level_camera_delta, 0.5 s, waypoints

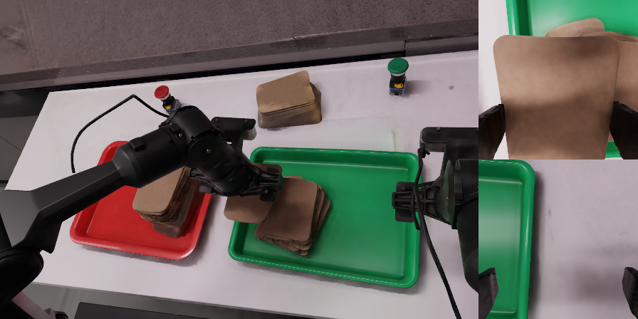R 124 586 232, 7 93 35, 98 0 -19, 99. L -183 608 307, 5 99 10, 96 -2 -28, 84. Camera 716, -27 82 51, 95 31 0

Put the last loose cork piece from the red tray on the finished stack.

R500500500500500500501 L561535482499500501493
